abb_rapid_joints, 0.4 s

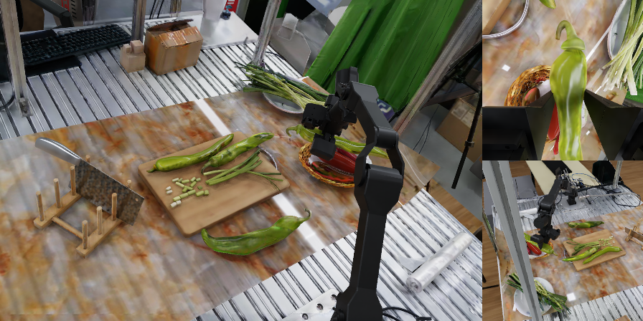R joints -36 140 130 -56 1 -77, 458 -341 93, 31 -25 -92, 59 -71 39, 40. Camera -28 479 804, 48 -53 -69, -55 -80 23
MoveAbsJ [-36.2,140.2,129.6,-55.8,1.0,-77.3], vmax, fine, tool0;
g_MoveTo 39.7;

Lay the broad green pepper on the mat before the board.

MoveAbsJ [-38.3,123.6,106.0,-52.4,-5.5,-87.5], vmax, fine, tool0;
g_MoveTo 34.5;
